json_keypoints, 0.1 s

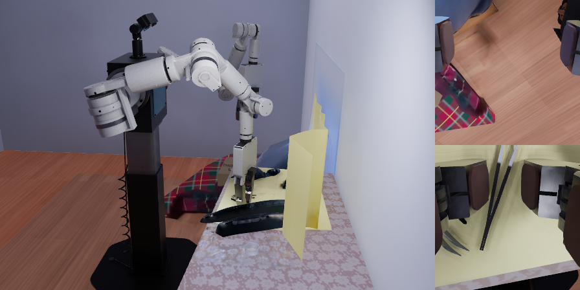R 462 -143 8, 0 0 -100, -38 -92 0, 39. L 443 432 218, -8 -4 -100, -64 -77 8, 102. Camera 523 -1774 866, -10 93 -34, 99 11 0
{"right": {"points": [461.7, -143.6, 128.5, 472.9, -115.6, 8.6, 450.3, -170.4, 8.4]}, "left": {"points": [452.5, 436.4, 337.3, 404.3, 385.1, 222.5, 482.0, 478.7, 213.0]}}

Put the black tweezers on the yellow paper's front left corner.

{"right": {"points": [456.8, -139.7, 128.7, 469.9, -112.9, 8.8, 443.6, -165.5, 8.6]}, "left": {"points": [452.3, 436.2, 337.3, 404.3, 385.0, 222.5, 481.9, 478.6, 213.0]}}
